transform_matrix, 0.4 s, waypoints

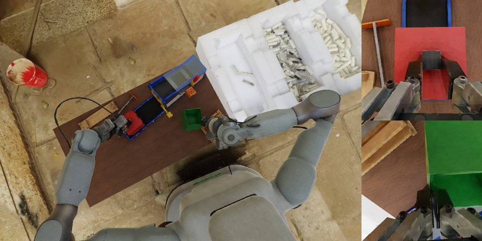R 352 -95 296, 42 15 -89, 23 94 26, 3. L 465 254 306, 15 -48 -86, -95 -30 0, 20. Camera 275 58 1493, 8 -4 -100, -38 -92 0
right matrix: -0.876 0.229 0.424 0.352 0.317 0.937 0.149 -0.095 -0.363 0.265 -0.893 0.296; gripper: 0.003
left matrix: 0.263 -0.953 0.154 0.465 -0.824 -0.304 -0.478 0.254 0.502 -0.001 -0.865 0.306; gripper: 0.020

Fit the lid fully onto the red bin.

right matrix: -0.869 -0.050 0.492 0.347 0.038 0.985 0.167 -0.049 -0.493 0.163 -0.855 0.283; gripper: 0.000
left matrix: 0.260 -0.953 0.154 0.465 -0.823 -0.302 -0.481 0.254 0.505 -0.001 -0.863 0.286; gripper: 0.000
